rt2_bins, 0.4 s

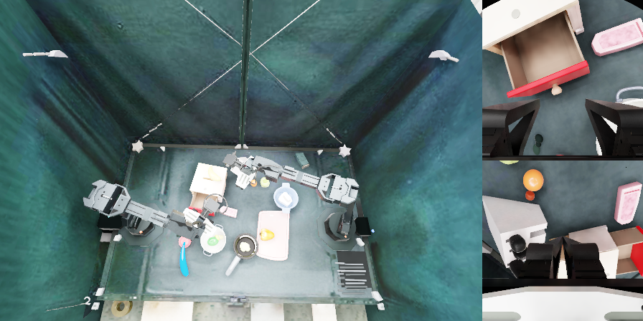R 184 -2 131, 7 25 -97, -91 40 4, 0. L 7 170 100, 46 -2 -89, -49 -84 -23, 51. Camera -239 21 1207, 43 -1 -90, 3 -100 3

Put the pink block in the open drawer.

0 136 92 131 111 135 116 255 132 115 127 145 137 107 15
